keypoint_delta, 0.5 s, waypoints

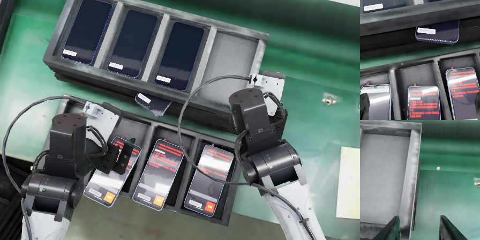R 161 884 260, 16 71 68, 98 -4 -19, 36. L -146 914 202, 30 76 58, 89 -1 -45, 98. Camera 1134, 0 97 24, 100 0 0

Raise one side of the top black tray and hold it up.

R481515512524488509513489501 L526519516515494480534491511
